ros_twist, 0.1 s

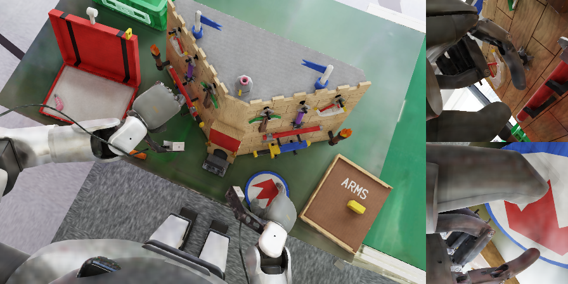R 302 -146 21, -1 20 -98, 86 -50 -11, 71, tips 96 76 120, 82 189 113, 44 105 59, 26 112 67, 5 111 69. L 441 183 156, 69 30 -65, -62 72 -33, 21, tips 46 -106 136, 37 -151 130, 12 -108 69, -7 -113 76, -29 -111 74. Camera 183 -33 974, 22 9 -97, 36 -93 0

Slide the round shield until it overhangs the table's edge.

right_twist: {linear: {x: 0.000, y: 0.000, z: 0.004}, angular: {x: 0.00, y: 0.00, z: 0.00}}
right_gripper: {position: 0.076}
right_thumb: {thumb_x: 0.000, thumb_y: 0.000, thumb_z: 0.000}
right_index: {index_x: 0.000, index_y: 0.000, index_z: 0.000}
right_middle: {middle_x: 0.000, middle_y: 0.000, middle_z: 0.000}
right_ring: {ring_x: 0.000, ring_y: 0.000, ring_z: 0.000}
right_little: {little_x: 0.000, little_y: 0.000, little_z: 0.000}
left_twist: {linear: {x: -0.053, y: 0.193, z: -0.034}, angular: {x: -0.18, y: 0.35, z: 0.14}}
left_gripper: {position: 0.025}
left_thumb: {thumb_x: 0.000, thumb_y: 0.000, thumb_z: 0.000}
left_index: {index_x: 0.000, index_y: 0.000, index_z: 0.000}
left_middle: {middle_x: 0.000, middle_y: 0.000, middle_z: 0.000}
left_ring: {ring_x: 0.000, ring_y: 0.000, ring_z: 0.000}
left_little: {little_x: 0.000, little_y: 0.000, little_z: 0.000}
